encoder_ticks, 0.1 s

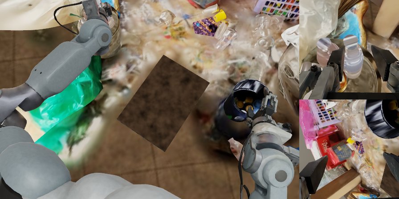R joints -66 67 13 124 113 24 55, 502 -131 361, 78 19 -60, -62 5 -79, 84. L joints 48 -43 -9 -84 -79 14 -49, 603 540 282, 66 47 -59, 64 -77 10, 39. Camera 113 52 1189, 25 14 -96, 48 -88 0
1294,2814,2191,3454,3331,2318,2675,84,2593,1554,1948,1096,1149,2205,1488,39

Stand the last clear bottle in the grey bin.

1294,2814,2191,3454,3331,2318,2675,84,2654,1590,1934,1010,1140,2192,1511,40
